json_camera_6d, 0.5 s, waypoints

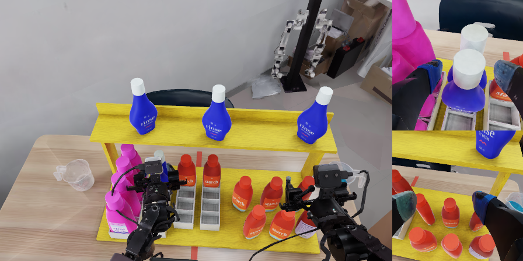R 251 111 706, -12 -47 87, 99 -12 8, 60. L -117 110 899, -11 -49 86, 99 -10 7, 56. Camera 940, 0 -65 -76
{"right": {"position": [0.251, 0.111, 0.706], "rotation": [-0.067, -0.873, -0.484, 0.990, -0.118, 0.077], "gripper": 0.060}, "left": {"position": [-0.117, 0.110, 0.899], "rotation": [-0.050, -0.865, -0.500, 0.993, -0.097, 0.069], "gripper": 0.056}}

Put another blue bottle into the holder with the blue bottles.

{"right": {"position": [0.283, -0.030, 0.676], "rotation": [0.104, -0.922, -0.374, 0.972, 0.175, -0.159], "gripper": 0.059}, "left": {"position": [-0.140, 0.095, 0.819], "rotation": [-0.063, -0.864, -0.500, 0.988, -0.125, 0.091], "gripper": 0.067}}
